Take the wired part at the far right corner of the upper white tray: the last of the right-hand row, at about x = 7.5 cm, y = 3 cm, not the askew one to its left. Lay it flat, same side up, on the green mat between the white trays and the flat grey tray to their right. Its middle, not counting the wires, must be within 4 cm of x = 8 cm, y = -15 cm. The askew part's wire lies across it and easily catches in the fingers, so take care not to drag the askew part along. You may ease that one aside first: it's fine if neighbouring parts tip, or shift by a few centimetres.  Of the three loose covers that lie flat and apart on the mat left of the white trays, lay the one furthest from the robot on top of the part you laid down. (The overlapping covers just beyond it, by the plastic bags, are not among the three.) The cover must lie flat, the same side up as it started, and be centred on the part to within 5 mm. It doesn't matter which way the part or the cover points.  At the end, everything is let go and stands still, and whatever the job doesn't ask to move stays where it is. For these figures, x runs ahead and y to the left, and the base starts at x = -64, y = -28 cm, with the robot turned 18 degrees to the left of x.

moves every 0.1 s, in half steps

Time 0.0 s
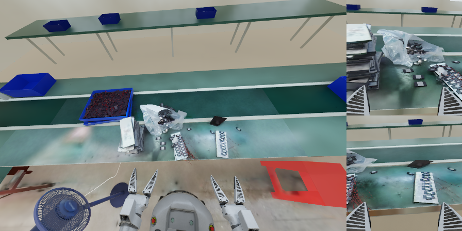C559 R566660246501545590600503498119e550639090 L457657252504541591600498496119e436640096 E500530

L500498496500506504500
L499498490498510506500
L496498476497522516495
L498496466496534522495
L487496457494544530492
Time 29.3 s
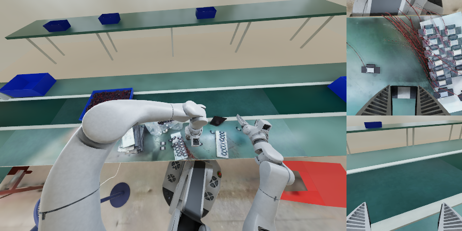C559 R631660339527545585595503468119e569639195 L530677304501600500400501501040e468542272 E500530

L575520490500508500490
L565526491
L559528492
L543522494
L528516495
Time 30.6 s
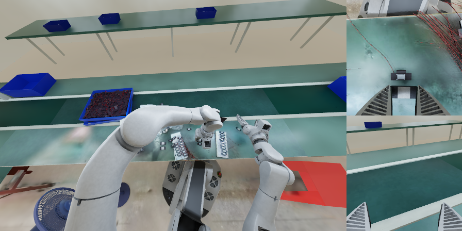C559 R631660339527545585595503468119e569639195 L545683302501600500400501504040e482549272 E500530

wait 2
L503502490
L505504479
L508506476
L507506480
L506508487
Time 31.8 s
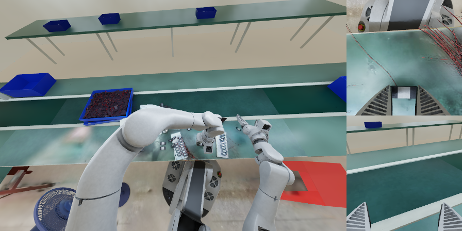C559 R631660339527545585595503468119e569639195 L546686296502600499400502504040e483549272 E500530

L497502508
L497502508
L497502508
L497502508
L497502508
L500502504
hold
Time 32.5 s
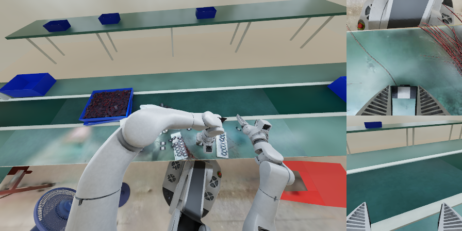C559 R631660339527545585595503468119e569639195 L546686297502600500400502504040e483550272 E500530

hold
hold
L499500503501500502514
L498500501501500502514
L498500501498498501510
L499500498
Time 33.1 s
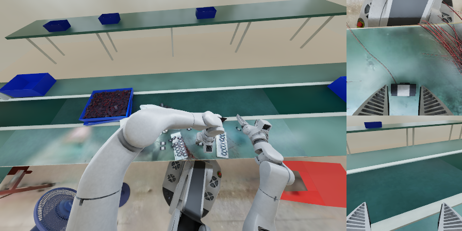C559 R631660339527545585595503468119e569639195 L546686298501600501400501503052e484550272 E500530

L500500496
L500500494
L500500496
L502490495
L502478493
L502460495
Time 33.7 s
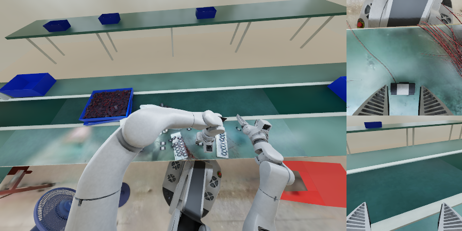C559 R631660339527545585595503468119e569639195 L546684297501600500400501503052e483548272 E500530

L503448497
L503444497
L503442497
L503456497
L503470497
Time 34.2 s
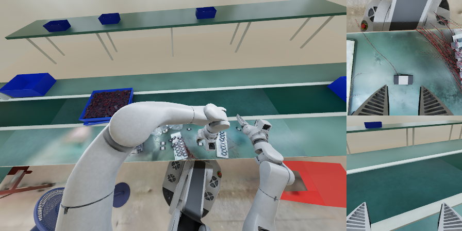C559 R631660339527545585595503468119e569639195 L546673298501600500400501503052e480542271 E500530

L502486495e505482491
L502492495e506486493
L503494497
L502496495
L502498495
L502498495
L502498495
L502498495
L502498495
L502498495
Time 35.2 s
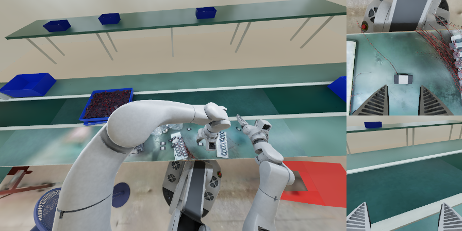C559 R631660339527545585595503468119e569639195 L546672297501600500400501503052e481540270 E500530

L503498497
hold
hold
hold
hold
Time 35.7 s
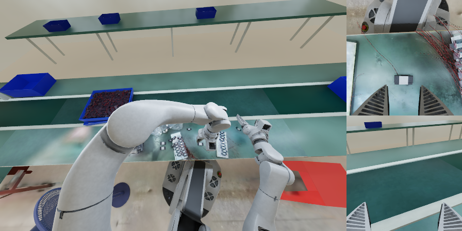C559 R631660339527545585595503468119e569639195 L546672297501600500400501503052e481540270 E500530

hold
hold
hold
hold
hold
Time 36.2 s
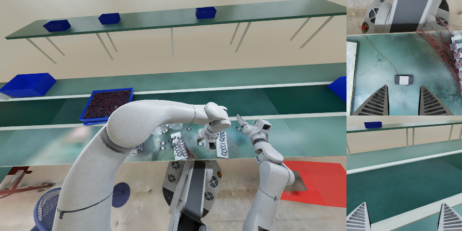C559 R631660339527545585595503468119e569639195 L546671297501600500400501503052e481540270 E500530

hold
hold
hold
hold
hold
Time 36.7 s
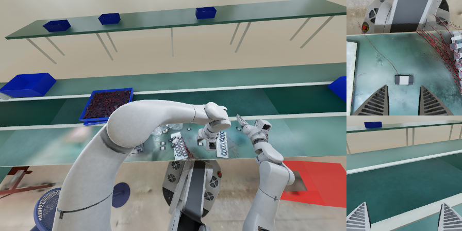C559 R631660339527545585595503468119e569639195 L546671297501600500400501503052e481540270 E500530

done
